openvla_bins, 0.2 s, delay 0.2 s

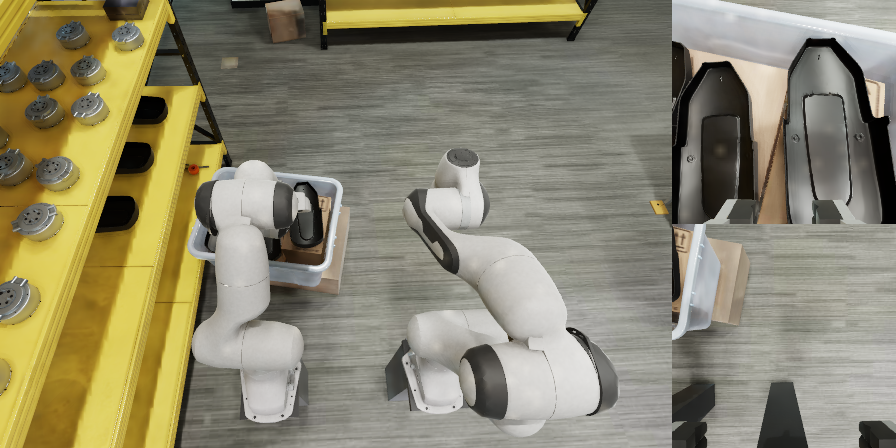R 284 -8 1085, 2 49 87, 100 -4 0, 78. L -194 -46 1446, -2 21 98, 100 -8 3, 28. Camera 1261, -1 -49 -87

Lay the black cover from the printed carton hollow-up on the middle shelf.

128 128 128 128 128 128 254 129 127 132 129 128 128 97
